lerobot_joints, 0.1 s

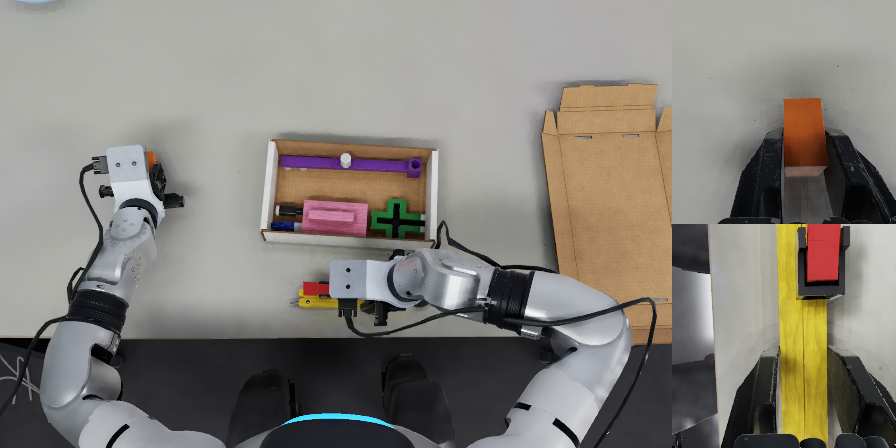R joints -68 -47 81 -18 49 47 27, 233 -28 15, 0 41 -91, 100 2 1, 26. L joints -34 56 -38 23 -75 22 17, 407 280 19, 80 10 -59, 13 -99 0, 19. Camera 60 6 938, 28 1 -96, 3 -100 0
{"right_j1.pos": -68.3, "right_j2.pos": -47.1, "right_j3.pos": 80.7, "right_j4.pos": -18.0, "right_j5.pos": 48.8, "right_j6.pos": 47.0, "right_j7.pos": 26.7, "right_grip.pos": 31, "left_j1.pos": -33.9, "left_j2.pos": 56.0, "left_j3.pos": -38.3, "left_j4.pos": 23.4, "left_j5.pos": -74.8, "left_j6.pos": 21.9, "left_j7.pos": 16.9, "left_grip.pos": 23}

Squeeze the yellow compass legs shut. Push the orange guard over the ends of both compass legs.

{"right_j1.pos": -68.2, "right_j2.pos": -47.2, "right_j3.pos": 80.7, "right_j4.pos": -18.1, "right_j5.pos": 48.8, "right_j6.pos": 47.1, "right_j7.pos": 26.4, "right_grip.pos": 0, "left_j1.pos": -33.8, "left_j2.pos": 55.8, "left_j3.pos": -38.5, "left_j4.pos": 23.6, "left_j5.pos": -74.8, "left_j6.pos": 22.0, "left_j7.pos": 16.9, "left_grip.pos": 0}
